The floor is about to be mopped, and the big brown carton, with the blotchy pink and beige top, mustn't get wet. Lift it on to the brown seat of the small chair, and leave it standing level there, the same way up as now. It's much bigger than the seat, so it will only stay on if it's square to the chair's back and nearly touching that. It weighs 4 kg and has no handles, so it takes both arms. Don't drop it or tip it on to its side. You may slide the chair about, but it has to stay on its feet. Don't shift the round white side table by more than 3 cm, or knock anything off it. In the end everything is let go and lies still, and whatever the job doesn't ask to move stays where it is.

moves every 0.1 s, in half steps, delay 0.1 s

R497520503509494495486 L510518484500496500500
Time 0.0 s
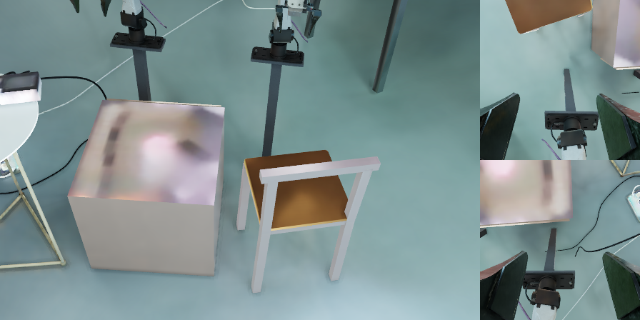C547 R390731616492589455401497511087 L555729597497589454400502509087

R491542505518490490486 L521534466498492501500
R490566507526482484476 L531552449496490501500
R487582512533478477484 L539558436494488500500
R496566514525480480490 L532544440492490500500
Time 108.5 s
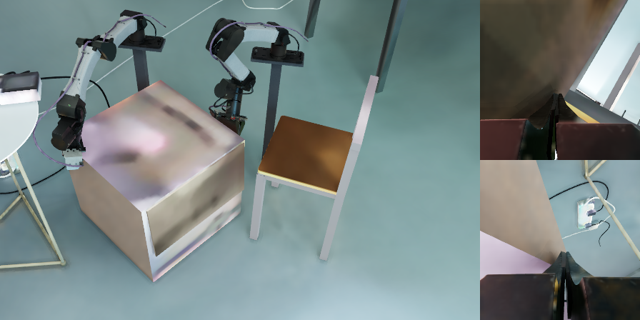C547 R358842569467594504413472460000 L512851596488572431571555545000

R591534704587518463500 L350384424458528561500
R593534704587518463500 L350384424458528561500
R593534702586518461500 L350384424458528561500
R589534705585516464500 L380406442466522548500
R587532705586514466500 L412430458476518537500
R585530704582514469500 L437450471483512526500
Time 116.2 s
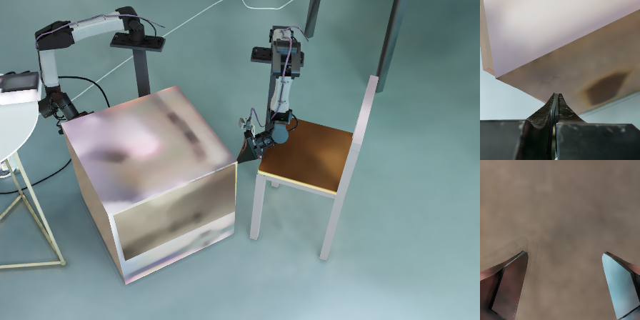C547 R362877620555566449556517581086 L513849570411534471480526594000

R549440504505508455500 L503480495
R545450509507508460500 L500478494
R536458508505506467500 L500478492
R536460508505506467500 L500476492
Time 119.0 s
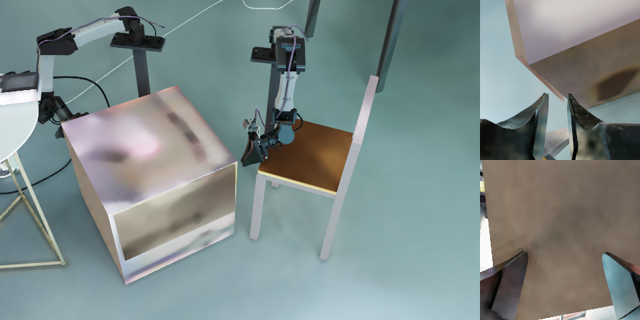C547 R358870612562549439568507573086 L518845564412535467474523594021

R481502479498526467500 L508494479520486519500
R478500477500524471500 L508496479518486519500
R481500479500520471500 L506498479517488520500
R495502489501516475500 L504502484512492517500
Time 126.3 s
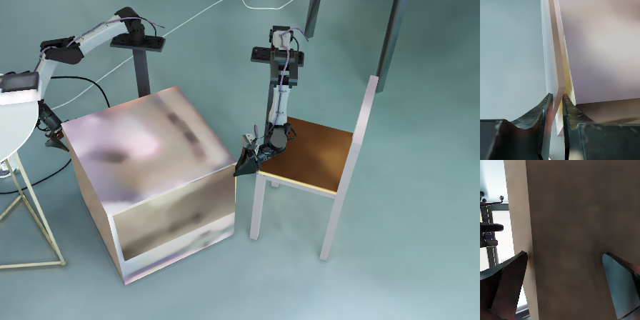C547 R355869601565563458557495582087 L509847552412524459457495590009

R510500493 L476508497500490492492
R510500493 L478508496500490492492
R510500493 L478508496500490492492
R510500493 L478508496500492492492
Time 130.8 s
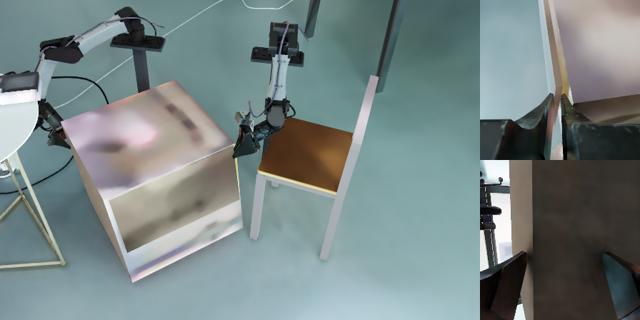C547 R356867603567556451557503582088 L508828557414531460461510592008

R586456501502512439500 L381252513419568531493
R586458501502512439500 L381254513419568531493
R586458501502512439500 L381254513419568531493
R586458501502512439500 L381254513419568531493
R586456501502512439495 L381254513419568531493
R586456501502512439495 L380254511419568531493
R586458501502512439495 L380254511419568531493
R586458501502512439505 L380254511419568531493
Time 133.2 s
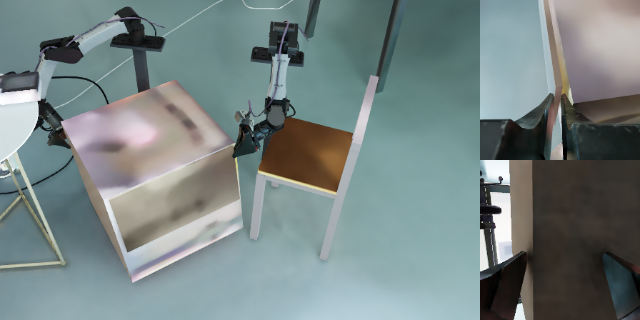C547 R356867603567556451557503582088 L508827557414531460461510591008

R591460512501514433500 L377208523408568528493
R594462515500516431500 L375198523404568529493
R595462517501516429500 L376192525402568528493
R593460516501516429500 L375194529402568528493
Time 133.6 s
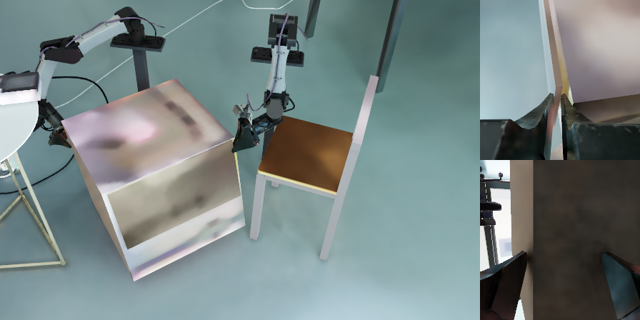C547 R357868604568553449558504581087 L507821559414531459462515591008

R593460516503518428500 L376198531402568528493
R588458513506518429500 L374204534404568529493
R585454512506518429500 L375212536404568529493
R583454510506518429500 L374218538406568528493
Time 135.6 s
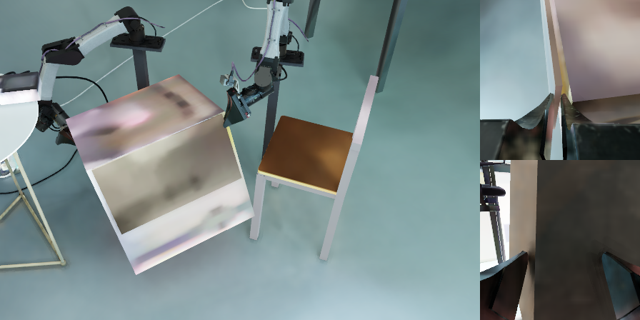C547 R361870608569544442562506578086 L499796562417537459470532590008

R549408477505526425500 L362208542408572542493
R549408477505526425500 L362208542408572542493
R549408477505524425500 L362208542408572542493
R547408475505524425500 L362210542408572542493
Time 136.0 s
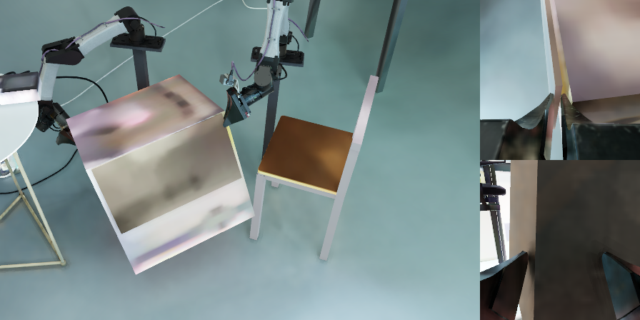C547 R361870609569544442562506578086 L499795562417537459470533590008

R547408475505524425500 L362210542408572542493
R551408476505524425500 L362210542408572542493
R551406476506524423500 L360206540410572542493
R551404476506524423500 L360204540410572542493
R547398475506526423500 L358202541412572541493
R550396479505526421500 L358200543414570541493
R546390478505528419500 L356196544416570540493
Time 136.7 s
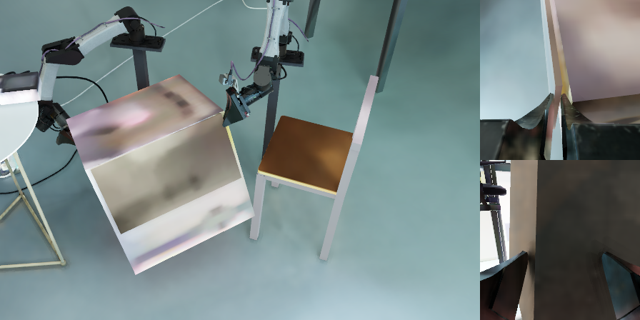C547 R361870609569543442563505578086 L499795561417538459471533590008

R542386479505528419500 L355196544418570540493
R535382479506532417500 L351202541422568538493
R530378481506532417500 L348208542424568540493
R525376478506534417500 L345220541428568539493
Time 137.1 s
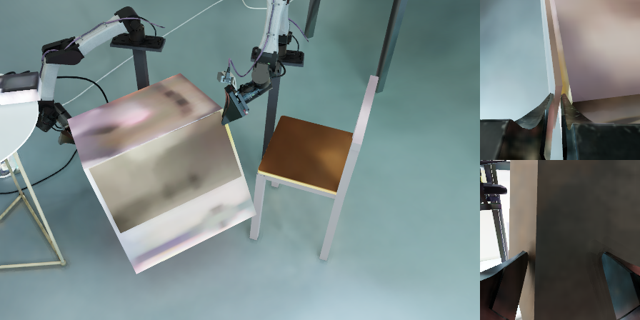C547 R363870610569542441564504577086 L498792560417540460473534590008

R522374475506534417500 L345232539432568539493
R520372471506534417500 L345232539432566539493
R518370469506534417500 L345232541435566541493
R514368469507536414500 L343232541435564541493
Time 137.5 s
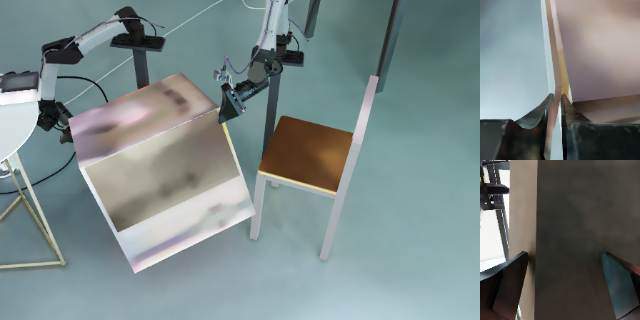C547 R363870611569541440565501576086 L495789559418542462475534591008

R511366467507536414500 L341232542437564542493
R509364466505536415500 L339234542437564542493
R506362465505538413500 L339236542437564542493
R504360465505538413500 L340234544440564543493
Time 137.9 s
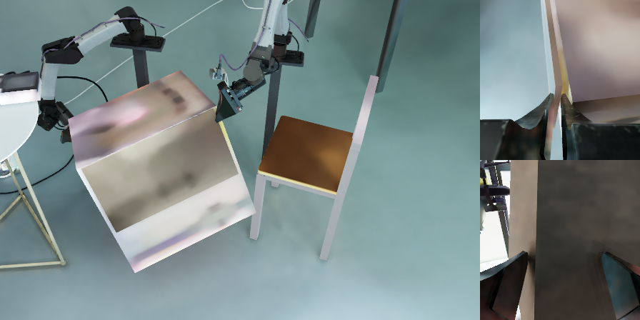C547 R363870611569541440566499575086 L493786557419545463477533591008

R502360464505540413500 L340232544438564544493
R502358466504540411500 L338232545438564544493
R498358465504542411500 L338230545439564546493
R495358464504544411500 L336230544439564546493
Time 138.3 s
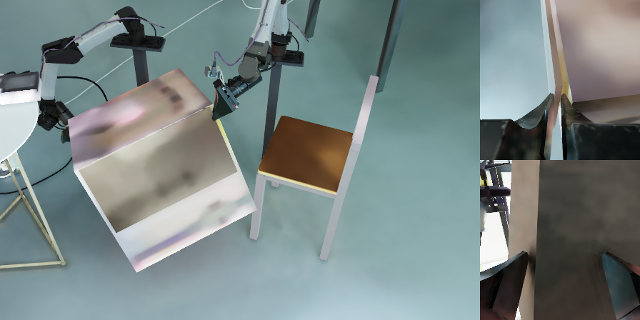C547 R363870612569541441566497575086 L490783556420548464478533592008

R496358466506544408500 L336228544439564548493
R491356463504546409500 L335228542439564548493
R486354460504546409500 L333228542440564550493
R490354459504548409500 L333228542438566550493
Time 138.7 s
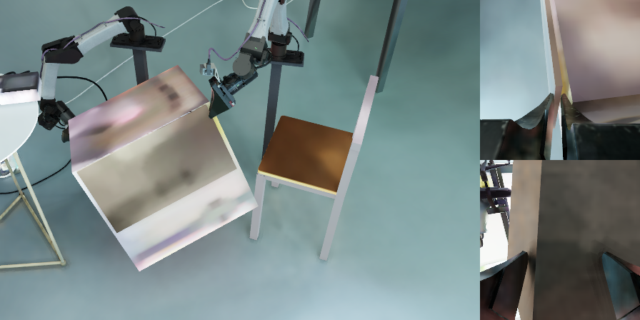C547 R364870613570541441566495575086 L488780555422552465480532593008

R490354459505548407500 L333226542438566550493
R479336450501548412500 L337216547437566553493
R464318438496548418500 L338204551433566554493
R462316438496548418500 L342202556433566556493
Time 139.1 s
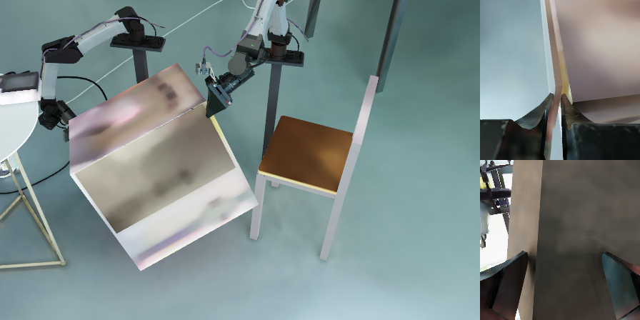C547 R364870614570540441567492574086 L485778554423555467481531593008

R458312437495548420500 L342200558432566558493
R457316436495548420500 L342208558432566558493
R460322437495548420500 L345214560432566558493
R458326437495548420500 L347218559433564560493
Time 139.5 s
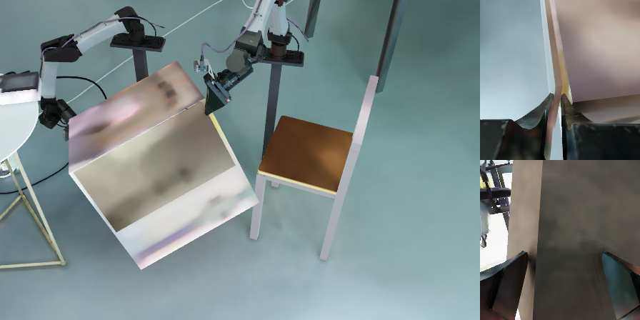C547 R365868614571539441567492574086 L484775553424555467482531593008

R461326439495548420500 L349220560434564560493
R462328438497548420500 L349222560434564560493
R463328440497548420500 L349222560434564560493
R461328439495548420500 L349222560434564560493
R461328439495548420500 L349222560434564560493
R461328439495548420500 L349222560434564560493
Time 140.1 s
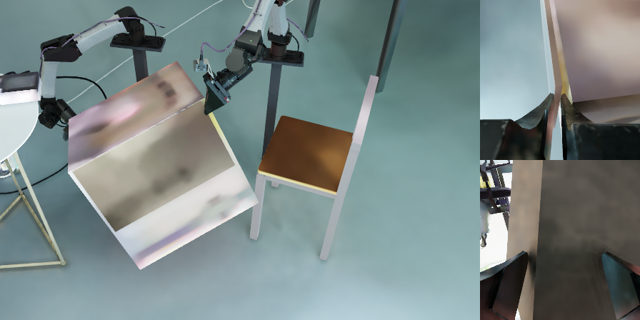C547 R365868614570540441567492574086 L484775553424555467483531593008

R463326440494548418500 L349218560434564560493
R464322442494548418500 L348212563434566560493
R463318446494550418500 L346206563434566560493
R463316448494550418500 L343200567433568560493
R458312450493552421500 L343194567433570562493
R456314451493554421500 L341190569431570563493
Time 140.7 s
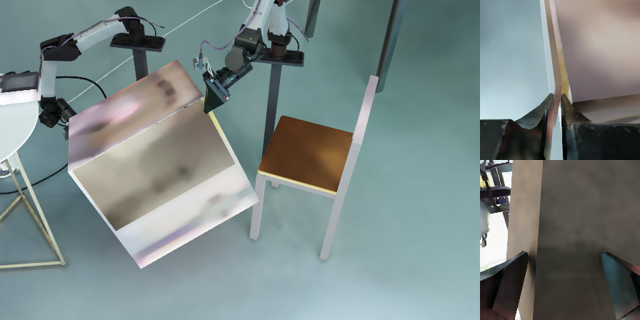C547 R365866614571539441567491574086 L484773553424556468483531594008

R456314453491554421500 L340186572429572563493
R455314455491556421500 L341182575429572563493
R455316455489556422500 L342180577427574564493
R456314457489556422500 L344176579428574566493
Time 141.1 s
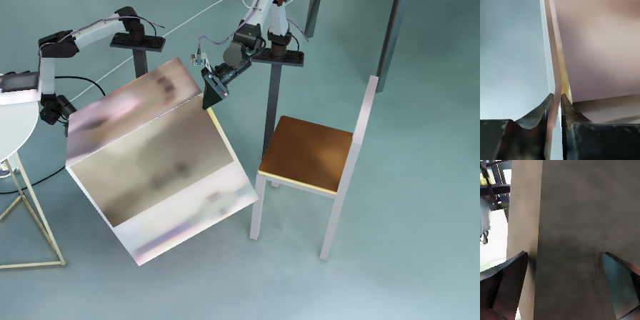C547 R365863616570538440568491573086 L483769553424557469485532594008

R453316456489556424500 L347176580428574566493
R452316458489556424500 L350176583429574568493
R452316458492556425500 L352174585429574568493
R452320460490556426500 L353174586429574568493
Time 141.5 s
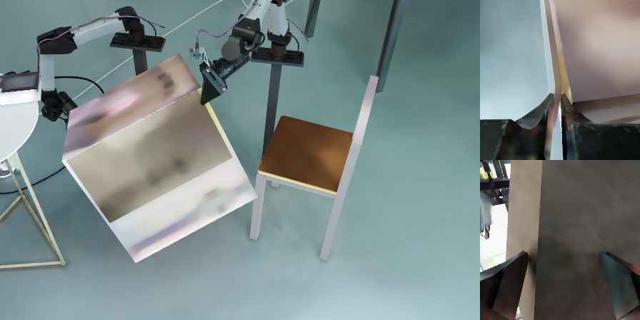C547 R366859617570535438569491572086 L482764553423556470487533594008

R452320460492556425500 L355172588429574568493
R452324458490554426500 L358172589429574568493
R452324458492554425500 L362172590429574568493
R452326458493552427500 L365174591429572568493
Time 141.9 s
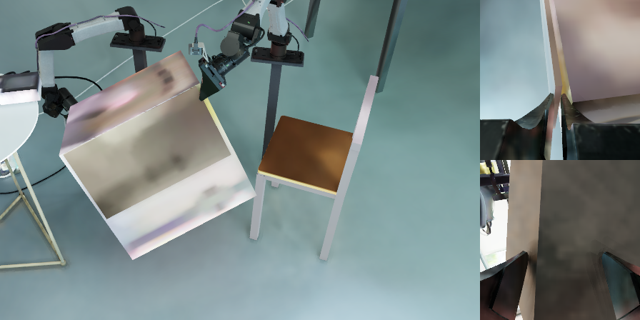C547 R366855619569533435570492571086 L481759553423556471489533594008

R452324458494552426500 L370174594429572570493
R451324456494550426500 L373174597431570569493
R453326456494550426500 L373174597431570569493
R455328455494550426500 L375176598430570567493
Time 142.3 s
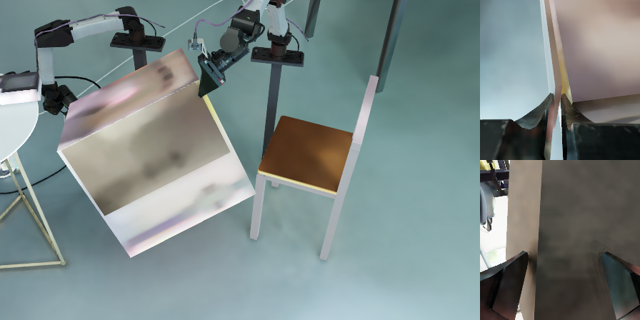C547 R366852619568532434571492570086 L480756552422556472490534594008

R456330457496548426500 L376176600430570567493
R455330455497548428500 L376178602431568569493
R455334455497548428500 L376184602431568569493
R457336455499548427500 L377186604431568569493
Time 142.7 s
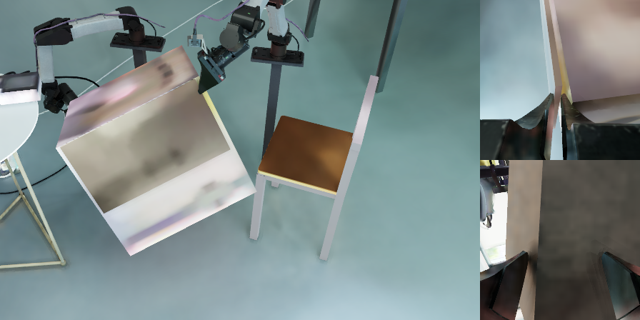C547 R367848619568531434571493570086 L480752552422557472491534594008

R457342455499548427500 L377190604433568568493
R459348456499546427500 L377196604433568568493
R459352456499546427500 L377200604433568568493
R458354456499546427500 L376202602433568568493
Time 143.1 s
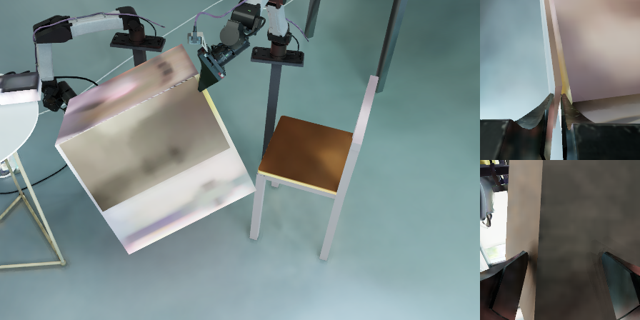C547 R367846619568531433571493570086 L480750552422556472491534593008

R457354455499546427500 L378202602433568568493
R457354455499546427500 L376202602433568568493
R457354455499546427500 L376202602433568568493
R457354455499546427500 L376202602433568568493
R459350456499546427500 L379198604433568568493
R461344455498546425500 L379194604432568566493
R464338457498546425500 L381188603432568566493
R466330456500544425500 L385182604434568566493
R468324455500544425500 L390180605435566568493
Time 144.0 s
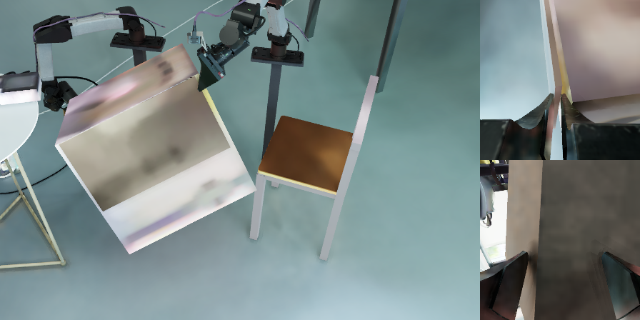C547 R367846619568530433571493570086 L480749552422557472492534594008

R468320457500544425500 L395180603435564568493
R473320458500542425500 L399180608435564568493
R477320459502542424500 L402178611436566565493
R483324459502540424500 L409172620434566566493
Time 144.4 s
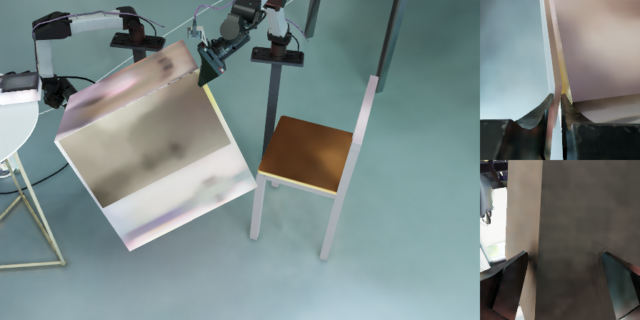C547 R369840620569528433571492570086 L481744552423557472492534594008

R489326457505538425500 L414166629430566567493
R489330457505536425500 L420170635430564567493
R488332460507536427500 L421170639430564567493
R488334462507536427500 L422168643429564568493
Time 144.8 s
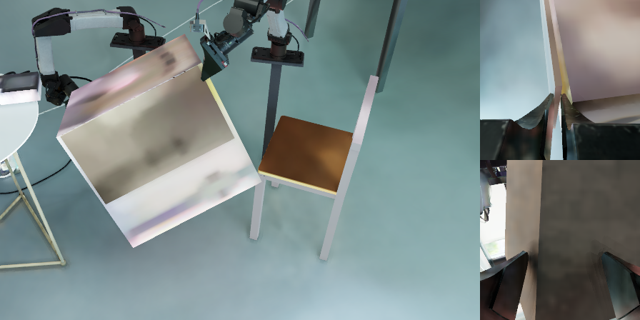C547 R371836620570527433571491570086 L483739552423558472491534594008

R489336464507536427500 L426168648427564568493
R489340464508536429500 L428176649429562568493
R491342465508534429500 L429180653428562566493
R495340464510534428500 L433176658427560564493
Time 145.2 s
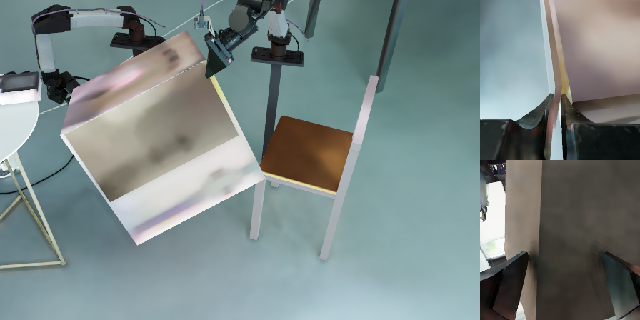C547 R373832620570526434570491571086 L486737552423558472490532594008

R497342463510534428500 L435172664425560564493
R499344463510532428500 L438174667427558562493
R499346463510532428500 L437180665427558562493
R499350463510532430500 L437186663426558560493
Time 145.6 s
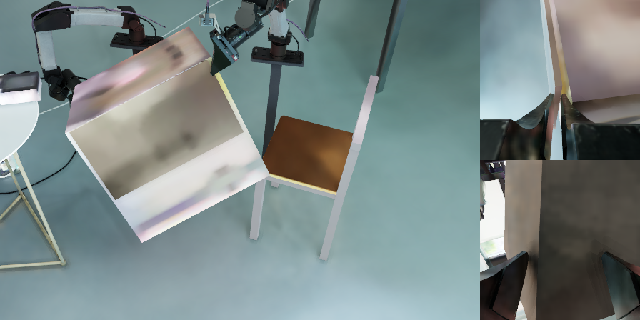C547 R376829621571525435569491572086 L490734553423557471489532594008

R498350465510532430500 L438192661428558559493
R498352465512532429500 L440196660428556559493
R498354465513532431500 L439198658428556559493
R498356465513532431500 L439200658426556560493
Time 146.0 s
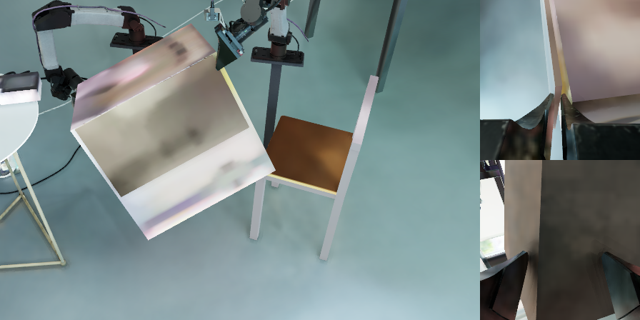C547 R379826621573524436568491573086 L494732556424558470488532594008

R498356465513534431500 L441202656426556558493
R498362465513534433500 L436206655426556558493
R495366464513534433500 L435210651426556558493
R493372464513534433500 L430214649426558558493
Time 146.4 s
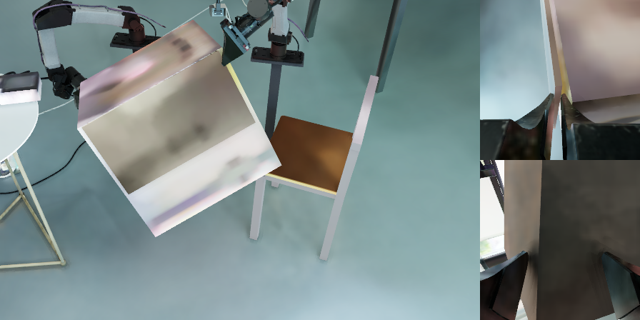C547 R382824621574524438566490575086 L499729558425558469485532594008

R493376464515536431500 L427218645426558558493
R490378466515536433500 L422220643426558558493
R486378467515536433500 L418220644424558559493
R481378466515536433500 L414220643424558559493
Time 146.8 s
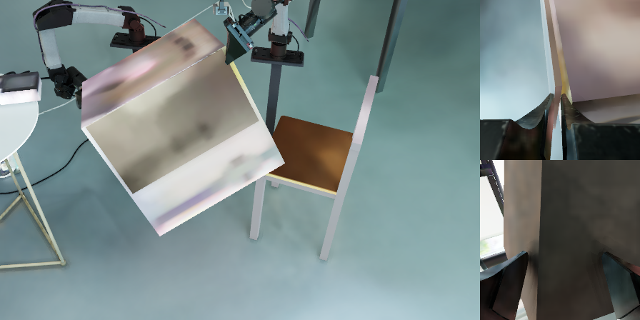C547 R384823621575523438565490575086 L500729559425558468485532594008

R481378466515536433500 L413220641423560557493
R481378464515538433500 L410220636424560559493
R479378465515538433500 L410220636424560559493
R479378465515536433500 L410220636426560558493
R481380466517536432500 L410220636426560558493
R486380467517536432500 L417220640424558559493
R490380467516534430500 L422220643424558559493
R496380468518532430500 L433222650424556559493
